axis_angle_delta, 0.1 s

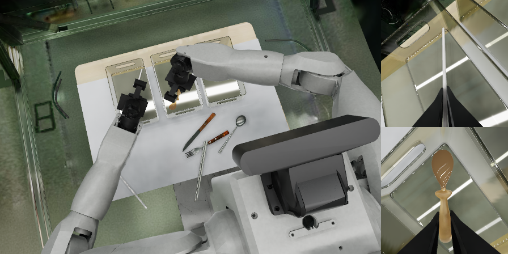R 506 100 53, -17 13 -98, 64 77 0, 17. L 527 282 59, 67 -9 -74, -46 -83 -32, 6. Camera 144 148 1124, 19 -5 -98, -26 -97 0

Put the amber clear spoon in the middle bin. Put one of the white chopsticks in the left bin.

right position: 0.3 0.1 -0.8; rotation: -0.15 -0.46 0.88 0.3; gripper: 0.0
left position: 0.3 0.3 -1.3; rotation: 0.38 -0.87 0.31 1.6; gripper: 0.0
